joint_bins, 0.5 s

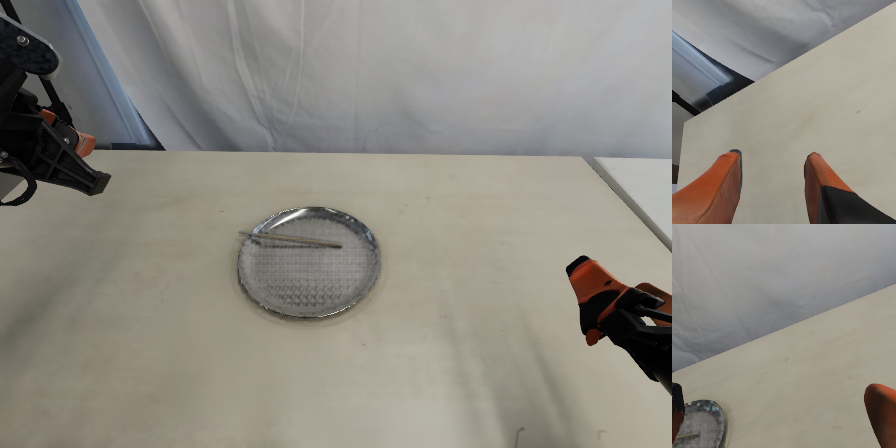R joints 7 0 -1 -30 16 56, 182 -294 217, 99 4 -13, -1 -91 -42, 100. L joints -17 56 -47 35 35 -6, 308 280 299, 85 11 -51, -21 -83 -52, 31. Camera -9 -11 483, 71 0 -70, 1 -100 1

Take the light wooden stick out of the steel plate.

128 128 128 128 128 128 255 117 192 80 99 155 195 77
